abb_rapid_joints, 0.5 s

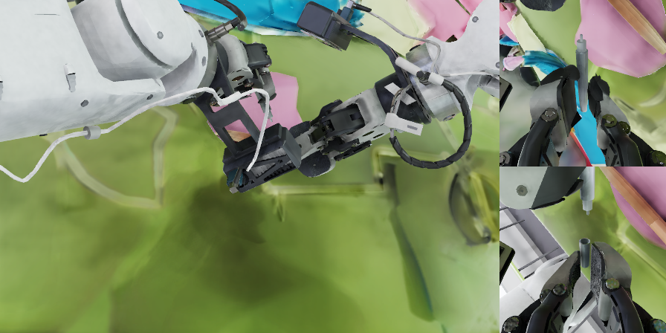R joints 17 -71 -51 -79 69 -15 45, 363 -3 75, -30 64 -70, 29 -64 -71, 9. L joints 6 -48 18 -97 110 -16 6, 441 45 74, 29 -64 -71, -29 65 -70, 8. Camera 137 222 699, 30 -26 -92, 3 -96 28
T_ROB_R: MoveAbsJ [16.5,-71.4,-50.9,-78.9,69.3,-14.8,44.7], vmax, fine, tool0;
T_ROB_R: g_MoveTo 9.2;
T_ROB_L: MoveAbsJ [6.1,-47.7,18.4,-96.5,110.4,-16.4,5.7], vmax, fine, tool0;
T_ROB_L: g_MoveTo 7.7;

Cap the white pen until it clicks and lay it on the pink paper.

T_ROB_R: MoveAbsJ [15.7,-72.1,-50.7,-77.1,69.6,-15.1,45.3], vmax, fine, tool0;
T_ROB_R: g_MoveTo 0.0;
T_ROB_L: g_MoveTo 0.0;
